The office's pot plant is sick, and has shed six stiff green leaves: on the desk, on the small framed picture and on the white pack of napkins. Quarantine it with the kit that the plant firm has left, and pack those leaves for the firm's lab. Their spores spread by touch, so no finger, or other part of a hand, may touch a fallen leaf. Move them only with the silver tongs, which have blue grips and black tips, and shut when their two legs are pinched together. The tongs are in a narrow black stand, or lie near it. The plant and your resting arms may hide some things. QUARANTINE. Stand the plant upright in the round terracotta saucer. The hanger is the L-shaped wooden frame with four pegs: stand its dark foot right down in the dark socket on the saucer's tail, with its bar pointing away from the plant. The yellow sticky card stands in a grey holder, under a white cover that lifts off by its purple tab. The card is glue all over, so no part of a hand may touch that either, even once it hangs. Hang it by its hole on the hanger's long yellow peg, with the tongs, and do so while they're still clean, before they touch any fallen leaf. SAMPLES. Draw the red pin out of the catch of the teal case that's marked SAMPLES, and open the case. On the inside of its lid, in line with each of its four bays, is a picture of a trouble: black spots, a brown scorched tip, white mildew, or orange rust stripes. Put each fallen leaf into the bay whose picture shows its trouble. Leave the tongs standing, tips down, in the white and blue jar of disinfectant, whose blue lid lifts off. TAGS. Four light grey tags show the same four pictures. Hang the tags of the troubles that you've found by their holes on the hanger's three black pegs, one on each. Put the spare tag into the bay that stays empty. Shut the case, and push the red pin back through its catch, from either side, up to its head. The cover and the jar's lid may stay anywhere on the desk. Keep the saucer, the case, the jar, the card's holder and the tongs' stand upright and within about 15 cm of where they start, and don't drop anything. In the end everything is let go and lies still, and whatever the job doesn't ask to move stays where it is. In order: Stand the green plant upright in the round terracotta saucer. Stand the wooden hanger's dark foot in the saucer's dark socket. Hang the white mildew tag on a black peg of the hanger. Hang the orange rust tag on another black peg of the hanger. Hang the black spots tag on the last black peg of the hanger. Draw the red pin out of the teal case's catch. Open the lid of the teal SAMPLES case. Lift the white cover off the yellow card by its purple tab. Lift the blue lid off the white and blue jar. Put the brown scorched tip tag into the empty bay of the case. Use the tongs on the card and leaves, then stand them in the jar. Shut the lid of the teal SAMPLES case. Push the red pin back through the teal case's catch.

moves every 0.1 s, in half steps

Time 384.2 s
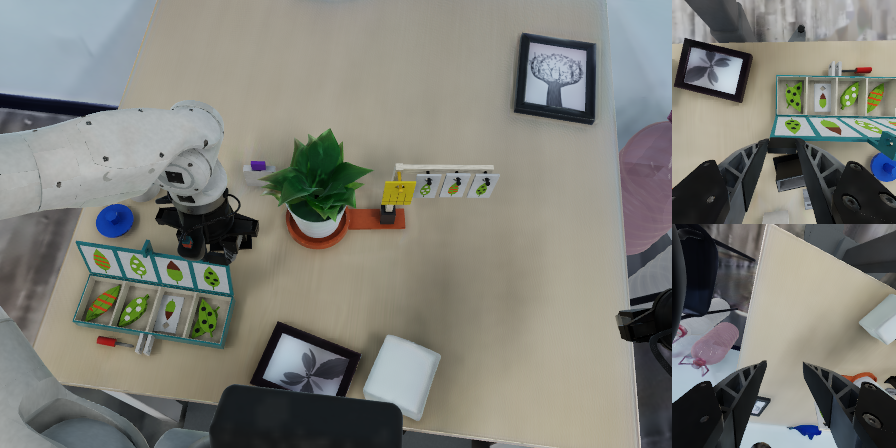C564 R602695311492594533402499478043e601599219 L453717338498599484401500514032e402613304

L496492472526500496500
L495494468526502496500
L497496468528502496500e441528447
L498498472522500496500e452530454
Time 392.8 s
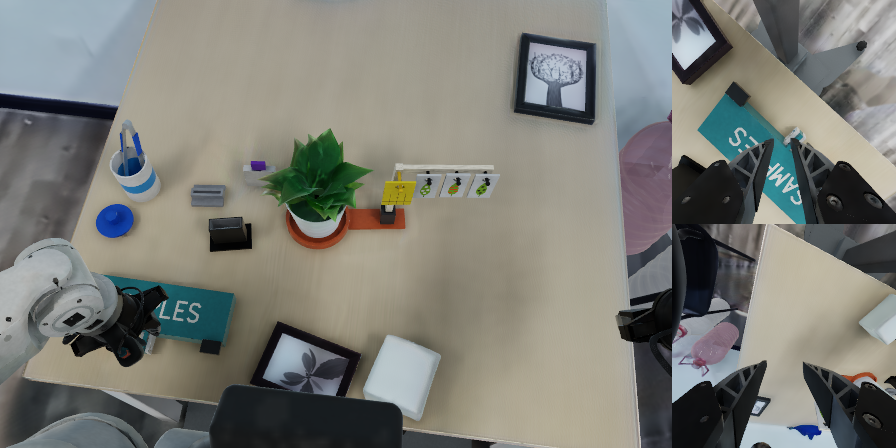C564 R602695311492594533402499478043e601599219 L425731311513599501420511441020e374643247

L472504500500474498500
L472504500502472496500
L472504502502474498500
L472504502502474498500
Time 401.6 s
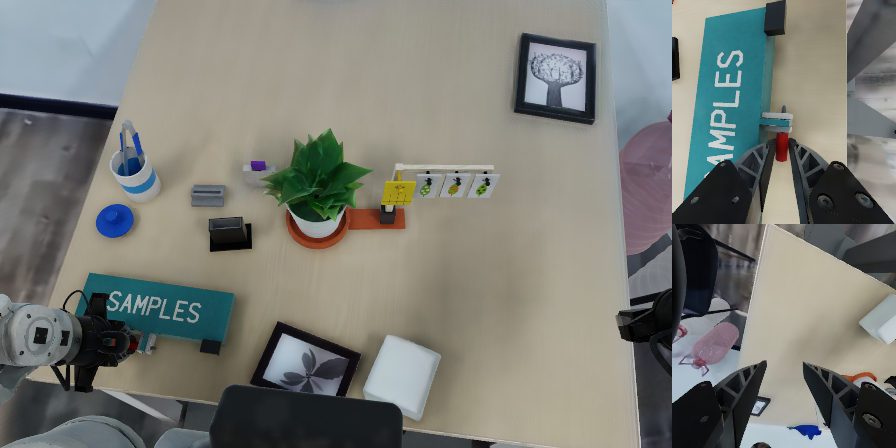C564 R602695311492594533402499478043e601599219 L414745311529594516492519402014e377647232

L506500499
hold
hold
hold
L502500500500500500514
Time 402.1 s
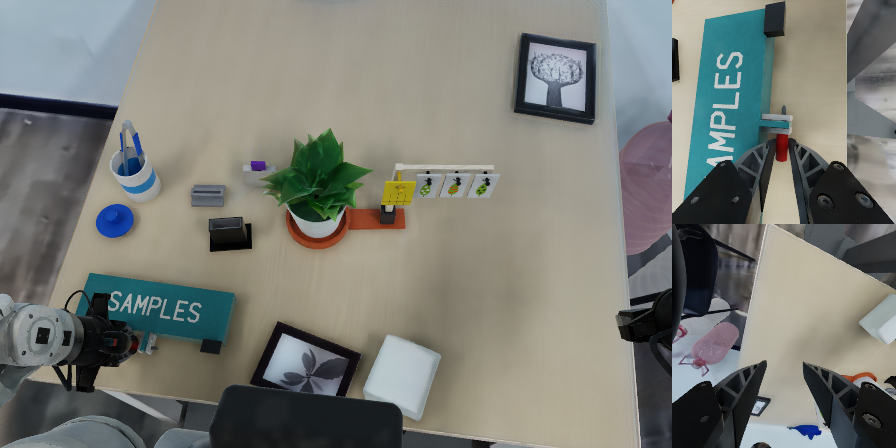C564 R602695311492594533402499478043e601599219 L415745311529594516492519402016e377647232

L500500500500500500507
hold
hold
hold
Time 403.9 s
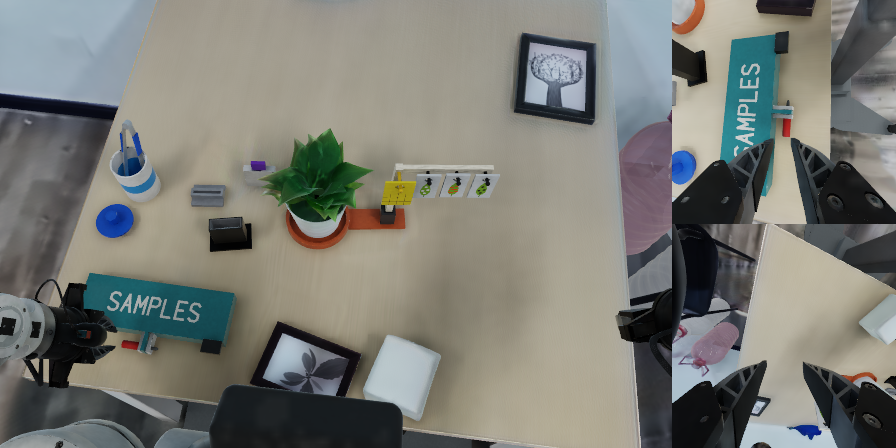C564 R602695311492594533402499478043e601599219 L410731310529594516492519402021e379645225

L494476499
L492472503
L494480501
L494478502
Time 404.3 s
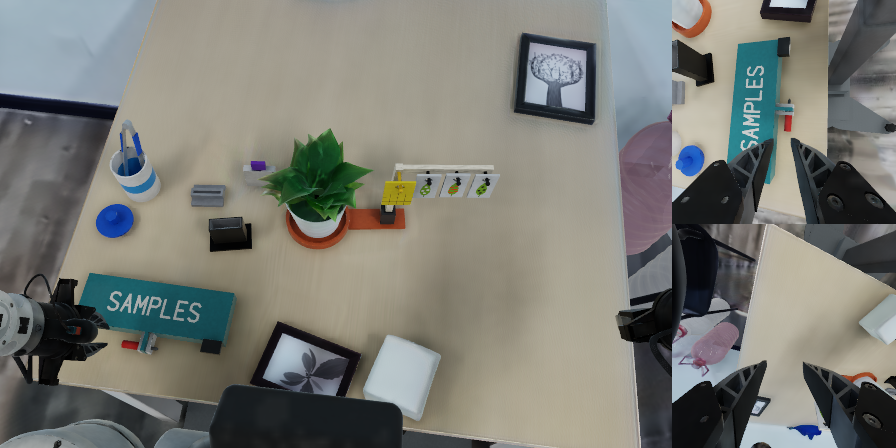C564 R602695311492594533402499478043e601599219 L409726310529594516492519402021e380645223

L494474501
L492472503
L496484502
L500494502e498490500
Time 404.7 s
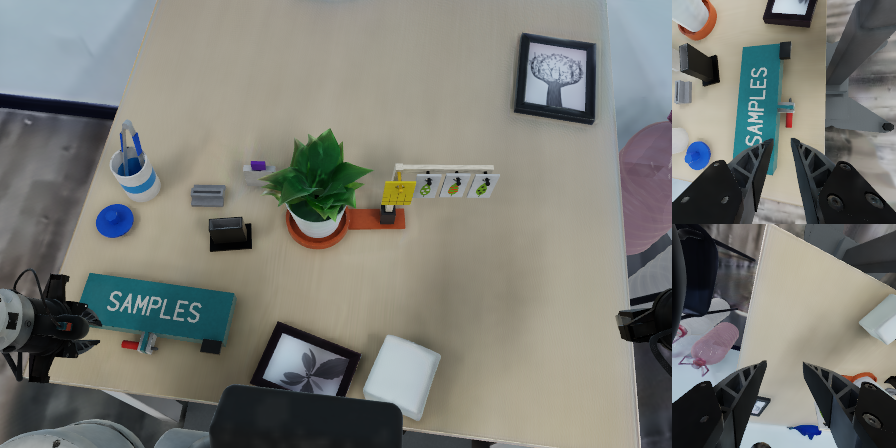C564 R602695311492594533402499478043e601599219 L407723310529594516492519402021e380645222

Le498490500
hold
hold
hold
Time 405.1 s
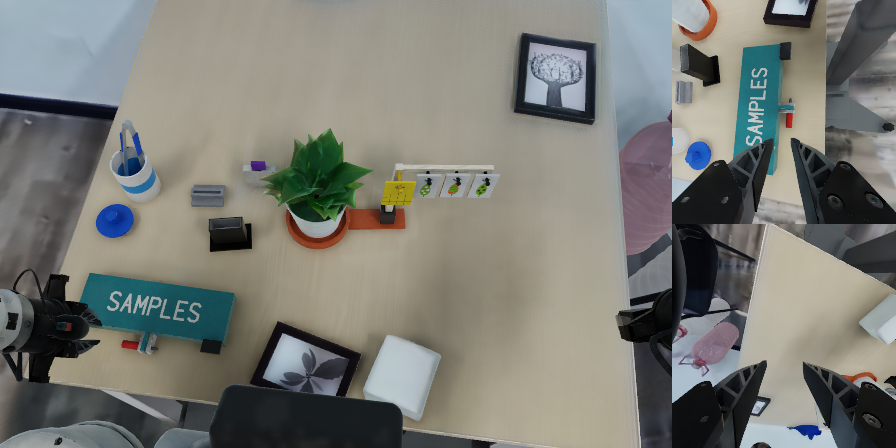C564 R602695311492594533402499478043e601599219 L408723310529594516492519402021e380644223

hold
hold
hold
hold
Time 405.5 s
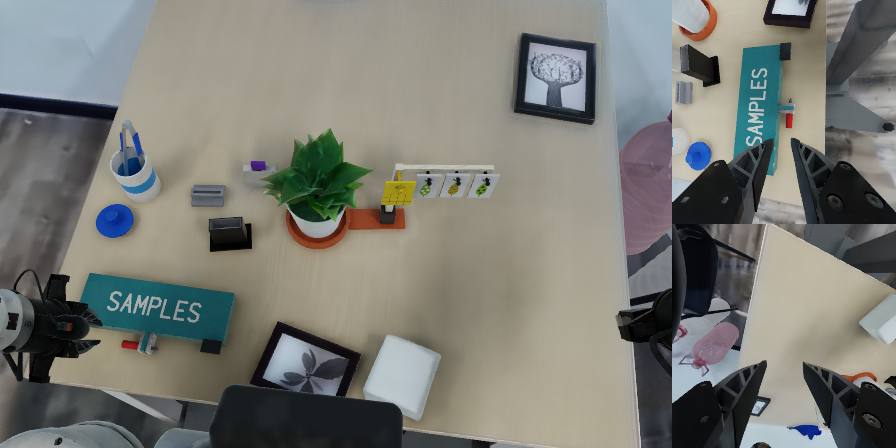C564 R602695311492594533402499478043e601599219 L408723310529594516492519402021e380644223

hold
hold
hold
hold
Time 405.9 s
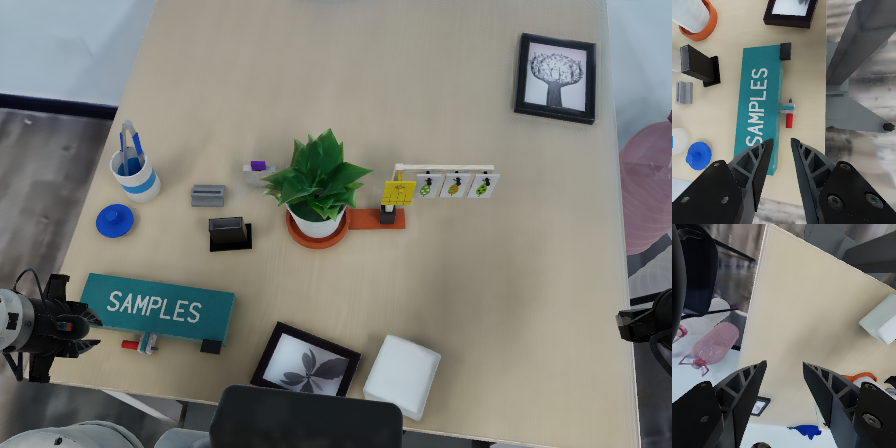C564 R602695311492594533402499478043e601599219 L408722310529594516492519402021e380644223

hold
hold
hold
hold
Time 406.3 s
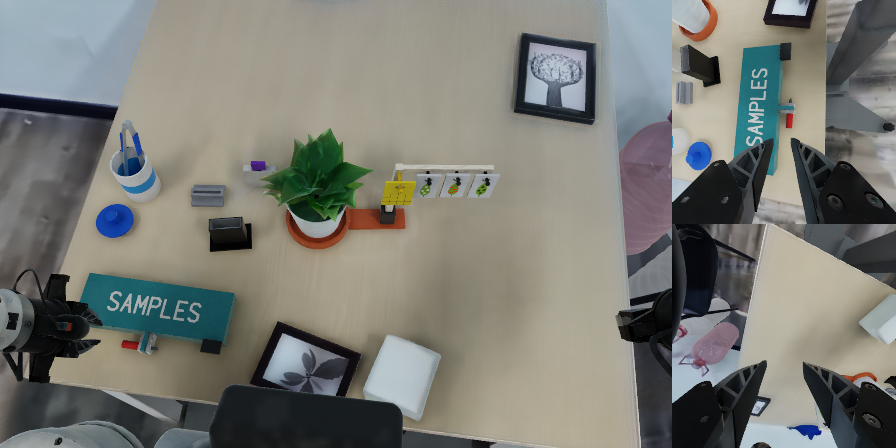C564 R602695311492594533402499478043e601599219 L408722310529594516492519402021e380644223

done
